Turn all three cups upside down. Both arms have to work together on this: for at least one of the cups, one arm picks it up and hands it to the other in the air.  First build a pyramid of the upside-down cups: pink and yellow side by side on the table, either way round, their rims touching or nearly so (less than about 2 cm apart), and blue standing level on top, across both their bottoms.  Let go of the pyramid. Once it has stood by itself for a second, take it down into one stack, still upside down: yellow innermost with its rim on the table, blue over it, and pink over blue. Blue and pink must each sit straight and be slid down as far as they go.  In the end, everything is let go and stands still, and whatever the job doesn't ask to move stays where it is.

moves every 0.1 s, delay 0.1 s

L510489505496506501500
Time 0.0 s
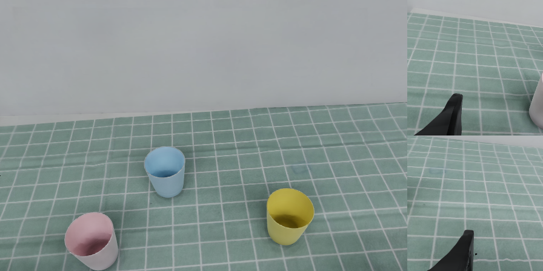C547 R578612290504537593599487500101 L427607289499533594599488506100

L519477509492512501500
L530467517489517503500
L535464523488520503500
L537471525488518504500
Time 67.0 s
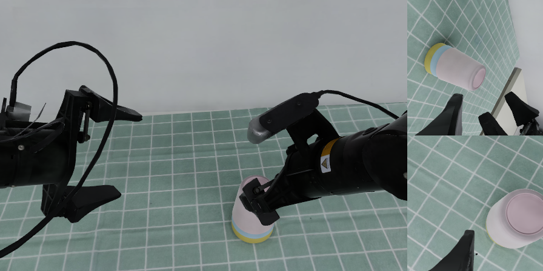C547 R522602321467583544581501559100 L473583319565557549533420549100

R500493500
R500493500
R500495500
R500498500
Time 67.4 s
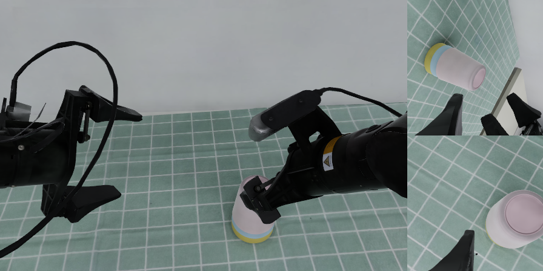C547 R522601321467583545581501559100 L473583319565557549533420549100

hold
hold
hold
hold
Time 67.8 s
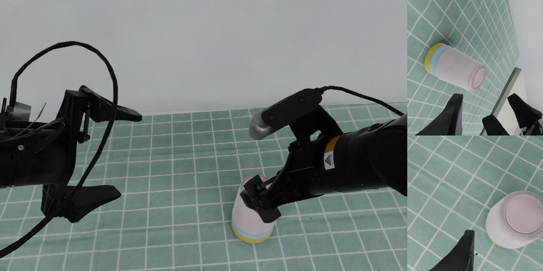C547 R522600321467583545581501559100 L473583319565557549533420549100

hold
hold
hold
hold
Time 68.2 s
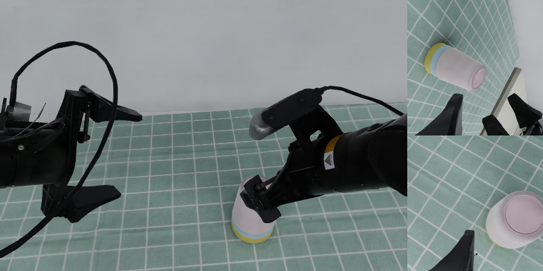C547 R522600321467583545581501559100 L473583319565557549533420549100

hold
hold
hold
hold
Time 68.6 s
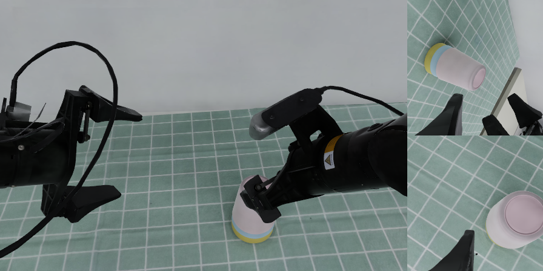C547 R522600321467583545581501559100 L473583319565557549533420549100

done
